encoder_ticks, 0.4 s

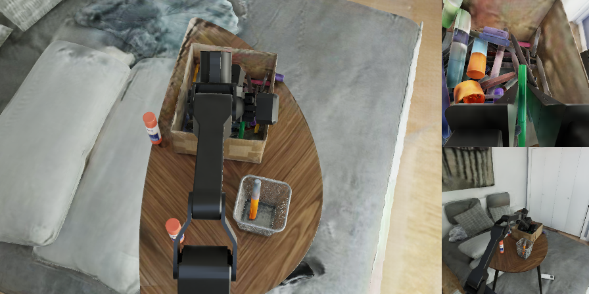R joints 8 143 126 -40 21 0, 611 26 66, 57 -27 -78, -6 -96 29, 8. Camera 152 0 811, 43 7 -90, 17 -98 0
2141,3669,3482,1597,2281,2050,8

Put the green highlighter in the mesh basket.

2141,3669,3503,1574,2281,2052,0
